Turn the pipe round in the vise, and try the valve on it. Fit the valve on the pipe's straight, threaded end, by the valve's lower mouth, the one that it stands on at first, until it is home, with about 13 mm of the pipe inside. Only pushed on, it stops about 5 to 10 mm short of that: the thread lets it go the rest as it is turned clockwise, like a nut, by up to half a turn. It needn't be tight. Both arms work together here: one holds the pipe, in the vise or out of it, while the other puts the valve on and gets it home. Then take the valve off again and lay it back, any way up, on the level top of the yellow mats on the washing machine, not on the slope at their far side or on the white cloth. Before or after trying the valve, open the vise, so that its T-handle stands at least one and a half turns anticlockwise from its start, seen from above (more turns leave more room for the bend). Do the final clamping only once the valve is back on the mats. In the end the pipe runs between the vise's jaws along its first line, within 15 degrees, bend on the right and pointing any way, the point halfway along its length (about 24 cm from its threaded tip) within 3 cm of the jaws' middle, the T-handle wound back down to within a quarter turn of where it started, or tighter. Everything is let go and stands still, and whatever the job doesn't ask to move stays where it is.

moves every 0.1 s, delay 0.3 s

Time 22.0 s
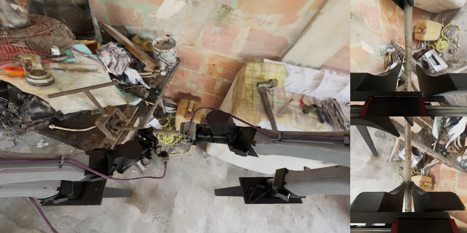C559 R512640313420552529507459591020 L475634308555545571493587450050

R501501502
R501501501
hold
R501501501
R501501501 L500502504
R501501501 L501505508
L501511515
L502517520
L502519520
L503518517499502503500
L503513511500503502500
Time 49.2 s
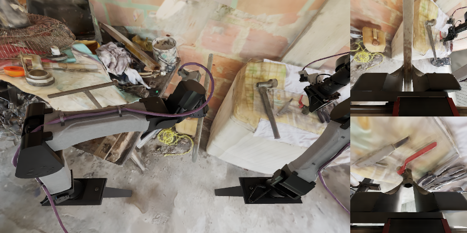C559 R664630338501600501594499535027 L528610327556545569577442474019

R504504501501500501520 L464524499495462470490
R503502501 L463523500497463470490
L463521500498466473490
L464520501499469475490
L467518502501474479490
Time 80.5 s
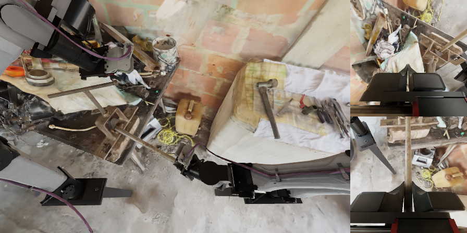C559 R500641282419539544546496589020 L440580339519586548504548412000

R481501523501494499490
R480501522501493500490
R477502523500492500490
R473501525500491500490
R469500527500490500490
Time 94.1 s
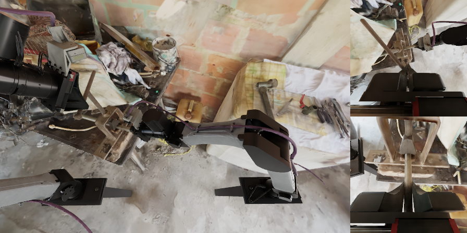C559 R454643314412539527528495596020 L435578307531582548585498448000

L474517496496495513500
L474517496496495513500
L474517496496495513500
L474517496497495513500
R500500500500500500529 L478517496496495513500
R501500500500500500529 L481517496496495513500
R501501500500500500522 L490515497497494512500
R503503501 L498514499498494512500
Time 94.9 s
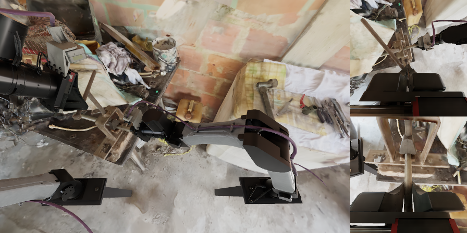C559 R453643314412539527528496596022 L435578307532582548585499447000

R503503502 L497495500508493506500
R503503502 L493475503518492499500
R504500501 L481462499525492493500
R505497501 L468458492528493490500
R508488500 L460470487523493492500
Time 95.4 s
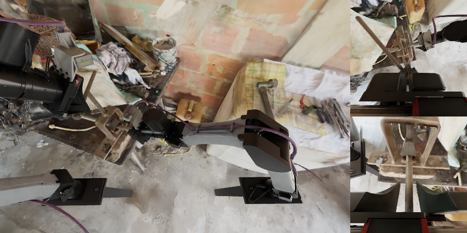C559 R453642314411538526527496596047 L436578305528582550584504446000

R510479499 L460487487516495497500
R518468497 L471501494509496502500
R525462495 L481507500504497504500
R535466492 L492512503500498505500
R541473491 L496512503499499505500
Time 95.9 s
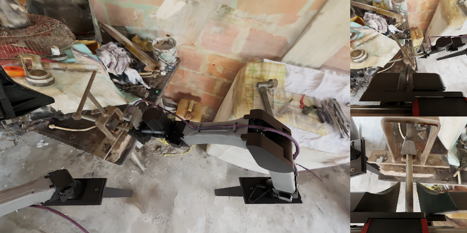C559 R455639313412539526527496596047 L423560298537550578588506454000

R540483492 L498512503498499504500
R535488493 L498511502498499504500
R526495496 L499511502497499503500
R520499499 L498511502497499503500
R514503501 L499509502498499503500
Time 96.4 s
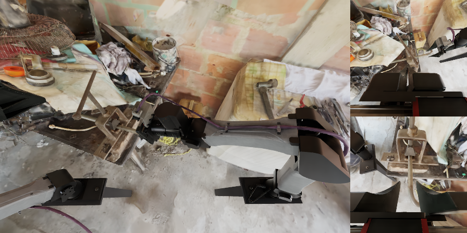C559 R466626309411537526527496596047 L421560298536549580589509454000

R511505502 L499506501
R509505503 L499503501
R509504503 L498501501
R509504503
R509504503
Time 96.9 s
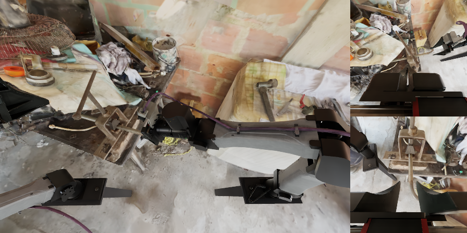C559 R470624307411537526527496596047 L421563299535551579588510454000

R506503504
R504501504
R502501502
hold
hold
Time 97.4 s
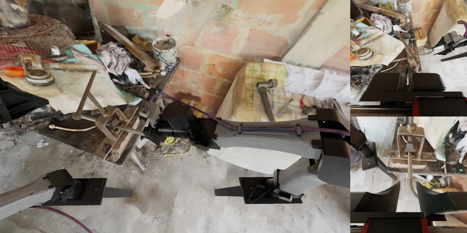C559 R472625307411538527527496596047 L421563299534551579589510455000

hold
hold
hold
hold
hold
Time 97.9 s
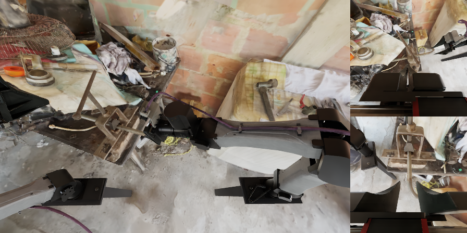C559 R472625308412538527527496596047 L421563299534551579589511455000

hold
hold
hold
hold
hold
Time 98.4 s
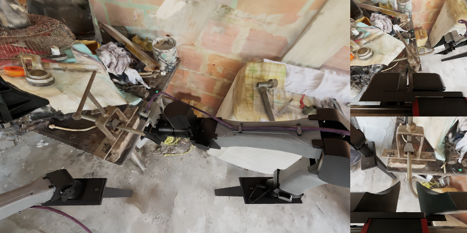C559 R472625308412538527527496596047 L421563299534551579589511455000

hold
hold
hold
hold
hold
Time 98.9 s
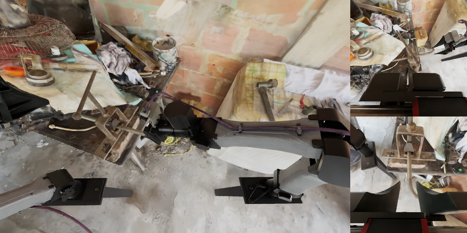C559 R472625308412538527527496596047 L421563299534551579589511455000

done
